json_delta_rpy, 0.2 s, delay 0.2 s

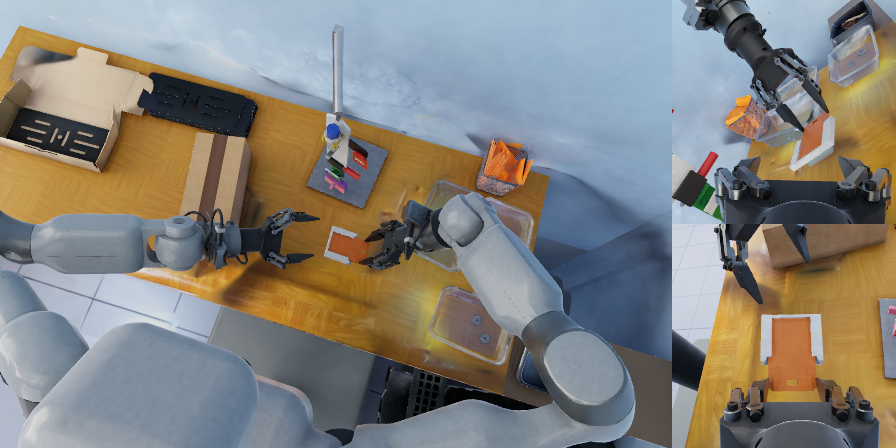R 401 -147 125, -17 53 -83, 98 6 -16, 55. L 387 -33 165, 42 -81 -41, -76 -7 -64, 89. Camera 123 -169 1282, 26 9 -96, 31 -95 0

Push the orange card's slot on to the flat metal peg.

{"right": {"position": {"x": -6.3, "y": 18.8, "z": 26.5}, "rotation": {"roll": 7.8, "pitch": 7.8, "yaw": -6.3}, "grip": 0.16}, "left": {"position": {"x": -4.3, "y": 14.0, "z": 21.0}, "rotation": {"roll": -0.1, "pitch": -14.4, "yaw": -3.2}, "grip": 1.00}}
